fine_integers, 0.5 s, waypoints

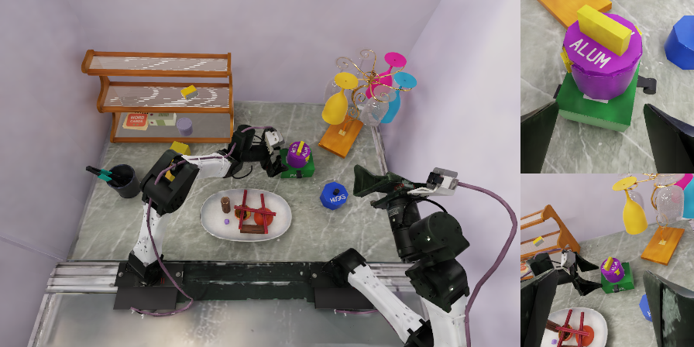R 163 -293 420, 100 4 5, 6 -93 -35, 89. L 396 -118 102, 26 -93 -26, -96 -28 3, 88. Camera -156 5 976, 48 -4 -87, 0 -100 5
16307,-29309,41990,-19653,3156,-20417,8900,39648,-11768,10154,16414,-11962,12261,8835

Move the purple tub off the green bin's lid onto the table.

16307,-29309,41994,-19651,3157,-20419,8900,40009,-12101,11250,15979,-12071,12502,8834
